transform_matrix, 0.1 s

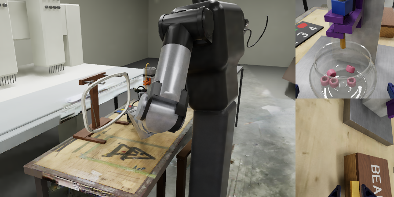R 231 -272 56, 36 76 -54, 68 18 71, 23. L 279 -19 42, 46 -86 -22, -88 -47 0, 96. Camera -344 993 497, 49 -82 -30, -86 -52 0
right matrix: -0.636 0.682 0.360 0.231 0.623 0.178 0.762 -0.272 0.456 0.709 -0.538 0.056; gripper: 0.023
left matrix: 0.102 -0.883 0.457 0.279 -0.190 -0.469 -0.863 -0.019 0.977 0.001 -0.215 0.042; gripper: 0.096

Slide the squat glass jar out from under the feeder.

right matrix: -0.636 0.681 0.362 0.231 0.623 0.177 0.762 -0.272 0.455 0.710 -0.537 0.056; gripper: 0.024
left matrix: 0.103 -0.883 0.457 0.281 -0.190 -0.469 -0.863 -0.024 0.976 0.002 -0.216 0.040
